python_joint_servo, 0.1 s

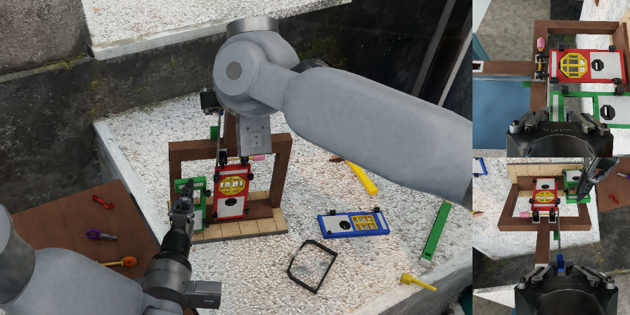R joints -107 -73 85 82 -12 30 -46, 665 -52 342, 69 9 -72, -13 99 0, 12. L joints 136 80 -66 -107 -81 36 -75, 646 -3 164, 98 -18 -3, -3 0 -100, 23. Camera 2 3 869, 71 -10 -69, -7 -100 7
right.servo_j([-1.863, -1.271, 1.478, 1.439, -0.201, 0.520, -0.796])
right.gripper.move(0.012)
left.servo_j([2.376, 1.391, -1.145, -1.868, -1.414, 0.626, -1.302])
left.gripper.move(0.023)

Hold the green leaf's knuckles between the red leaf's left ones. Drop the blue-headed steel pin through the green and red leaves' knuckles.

right.gripper.move(0.000)
left.servo_j([2.371, 1.392, -1.148, -1.864, -1.418, 0.627, -1.302])
left.gripper.move(0.000)
